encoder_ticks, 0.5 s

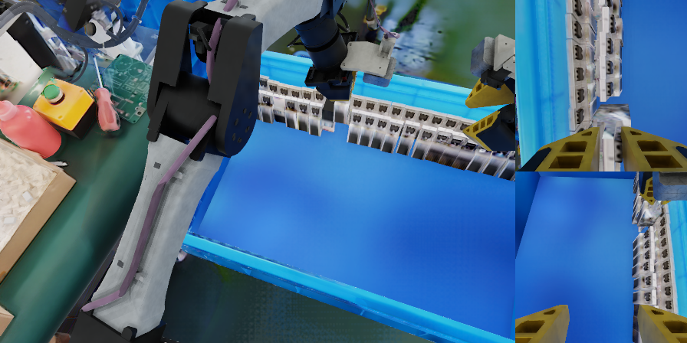R joints 0 128 97 -60 -45 -90, 419 -116 258, -1 71 -71, 100 0 -2, 45. L joints -12 155 132 -61 19 81, 511 69 159, 4 -34 -94, -100 6 -6, 14. Camera 56 14 745, 40 25 -88, 28 -95 -14
2043,3501,3151,1360,1537,1022,45,1911,3807,3550,1355,2263,2974,14

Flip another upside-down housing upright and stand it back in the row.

2043,3501,3151,1360,1537,1022,46,1911,3840,3488,1453,2257,2974,0
